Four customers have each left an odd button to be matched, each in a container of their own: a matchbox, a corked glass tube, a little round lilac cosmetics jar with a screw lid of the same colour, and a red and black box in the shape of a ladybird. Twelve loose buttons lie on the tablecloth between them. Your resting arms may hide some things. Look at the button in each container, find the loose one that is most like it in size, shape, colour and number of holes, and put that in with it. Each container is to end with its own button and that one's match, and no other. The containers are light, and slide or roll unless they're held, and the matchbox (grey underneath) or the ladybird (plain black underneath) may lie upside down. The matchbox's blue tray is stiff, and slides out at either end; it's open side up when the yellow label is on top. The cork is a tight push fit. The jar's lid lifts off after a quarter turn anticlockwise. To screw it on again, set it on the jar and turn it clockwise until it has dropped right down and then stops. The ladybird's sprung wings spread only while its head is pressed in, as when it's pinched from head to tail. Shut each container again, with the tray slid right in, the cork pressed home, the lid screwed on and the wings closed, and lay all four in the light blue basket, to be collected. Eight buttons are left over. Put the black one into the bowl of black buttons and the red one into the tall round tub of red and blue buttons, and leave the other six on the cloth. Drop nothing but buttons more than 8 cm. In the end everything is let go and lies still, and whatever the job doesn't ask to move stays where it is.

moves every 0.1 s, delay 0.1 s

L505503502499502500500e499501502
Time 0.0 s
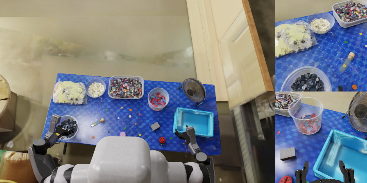C570 R577814304478560577596499529071e573726191 L389811304521581554594498466071e419737203

L517512506496506500500e498504508
L533523511493512501500e496507517
L546530514491517502500e494509524
L552533515489521504500e492510529
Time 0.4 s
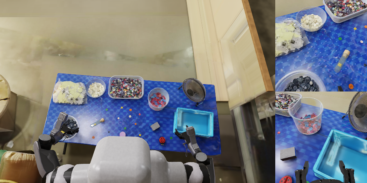C570 R577814304478560577596499529071e573726191 L400820306527586543587497452071e418739209

L550533513488524507500e491510534
L543529512489525510500e491508536
L533525509489524512500e491506535
L522520507490523514500e492504533
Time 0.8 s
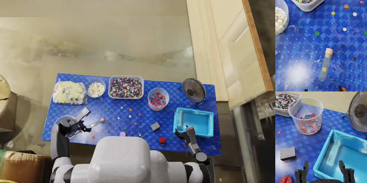C570 R577814304478560577596499529071e573726191 L417833310523596517566497425071e415742221

L511515507493520513500e493502529
L505510506495514511500e494500522
L500505503497508507500e496500513
L500501501499504503500e499500505
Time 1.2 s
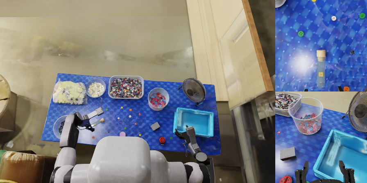C570 R577814304478560577596499529071e573726191 L420837312511599506549500413071e413743230

hold
hold
hold
hold
L502506502500500500473
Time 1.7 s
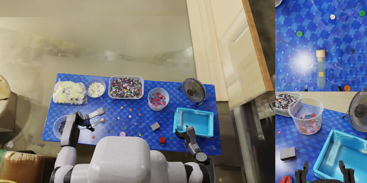C570 R577814304478560577596499529071e573726191 L420837312510599506548501412071e413743231

L503510503500500500473
L504511504500500500483
L503508503
L503507502e497499506
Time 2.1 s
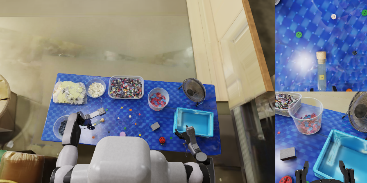C570 R577814304478560577596499529071e573726191 L421840313509599506548501412044e414743233

L504508502e496499506
L501508502
L502507502
L503506502
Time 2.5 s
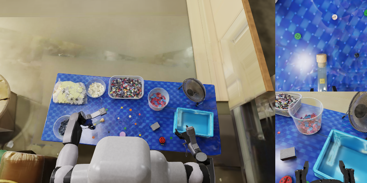C570 R577814304478560577596499529071e573726191 L422844314509599506548501412044e414743235

L504506501
L503505501
L502505501
L502505502
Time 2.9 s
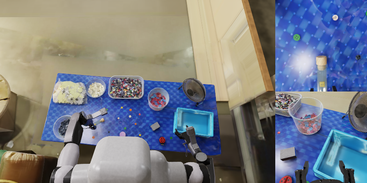C570 R577814304478560577596499529071e573726191 L423846314509599506548501412044e415744236

L502505502
L503504502
L502504501
L502505501
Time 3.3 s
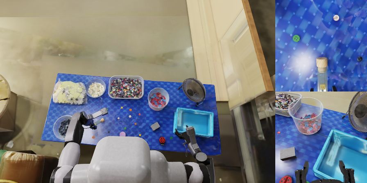C570 R577814304478560577596499529071e573726191 L424847314509599506548501412044e416744237

L502505501
L503504502
L503504502
L502505502
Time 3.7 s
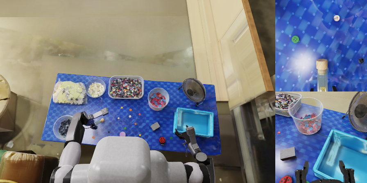C570 R577814304478560577596499529071e573726191 L424849315509599506548501412044e416745238

L501503501
hold
hold
hold
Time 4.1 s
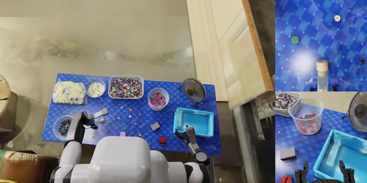C570 R577814304478560577596499529071e573726191 L424850315509599506548501412044e417745239

R500500500500500500472 L501500500500500500460
R500500500500500500472 L501500500500500500460
R500500500500500500482 L500500500500500500471
L500500500500500500477
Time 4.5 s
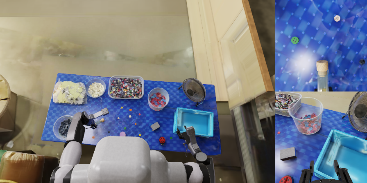C570 R577814304478560577596499529045e573726191 L425850315509599506548501412025e417745239

L500500500500500500477
L500500500500500500477
hold
L500497500
L500495500
L500494500
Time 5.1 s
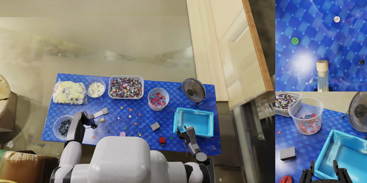C570 R577814304478560577596499529043e573726191 L425849315510599506548501412025e417745239

L499494499
L499494499
L498495499
L498496499
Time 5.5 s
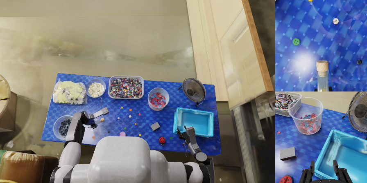C570 R577814304478560577596499529043e573726191 L425847315510599506547501412025e416744238

L498495499
L499495499
L499495500
L498495500
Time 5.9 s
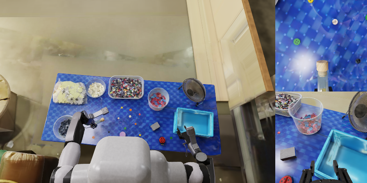C570 R577814304478560577596499529043e573726191 L425845315510599506547501412025e415744237

L498495500
L498496499
L499496499e491497499
L499496499e491496500
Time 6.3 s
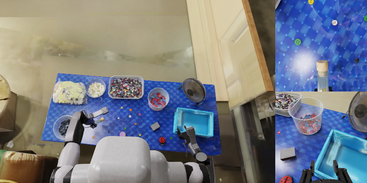C570 R577814304478560577596499529043e573726191 L425843315510599506548500412025e415744237

L498497500
hold
hold
hold
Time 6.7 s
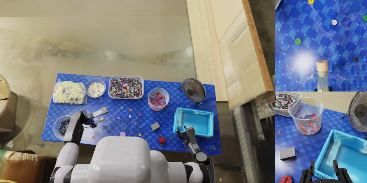C570 R577814304478560577596499529043e573726191 L425842315509599506548501412025e413743236

L503501499500500498490e500500499
L512503498503502493490e500500495
L522504497506504487490e501500489
L528504494508505482490e502500485
L530499496511503480490e502500482
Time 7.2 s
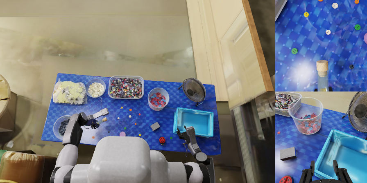C570 R577814304478560577596499529043e573726191 L434843315528595513542500409025e413743233

L528493497513501481490e502499481
L523489499513500483490e502499482
L515489500511499486490e503499487
L507493500507498491490e502500492
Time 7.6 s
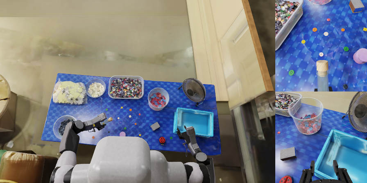C570 R577814304478560577596499529043e573726191 L444839315549582528542506409025e413743227

L502498499502499497490e501500496
hold
hold
hold
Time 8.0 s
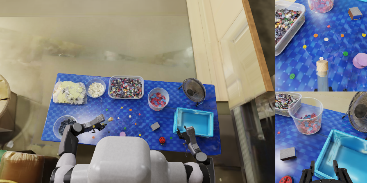C570 R577814304478560577596499529043e573726191 L445838315553579531543507410025e414743225

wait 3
L502501500501500499490e501500500
L509503501503501497490e501501502
L517505502507501494490e503502505
L525506502509502491490e504502506
L528506500511501489490e505503508
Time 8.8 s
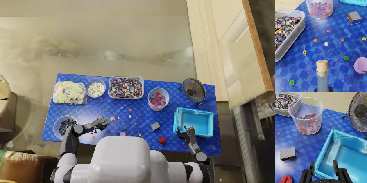C570 R577814304478560577596499529043e573726191 L450838316558572536542511410025e414743226

L528503501512499488490e505503509
L526500498512498487490e505503510
L522495497513497487490e506503510
L515492496512496488490e506503509
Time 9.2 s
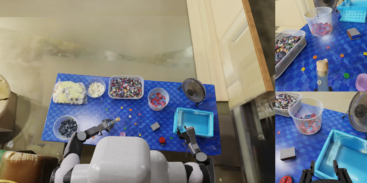C570 R577814304478560577596499529043e573726191 L461837317569552550547520414025e417744230

L509490496510495489490e505502509
L504490497508495490490e504502508
L501492497506496493490e504502507
L499496498504497496490e502501504
